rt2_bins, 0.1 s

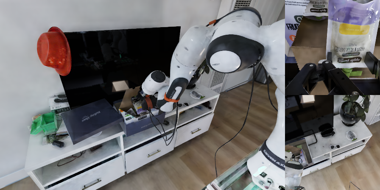R 667 268 682, 60 4 -80, -4 100 2, 58. Camera -40 615 1229, 74 -40 -53, -47 -88 1

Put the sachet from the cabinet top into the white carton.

0 125 128 119 128 128 128 201
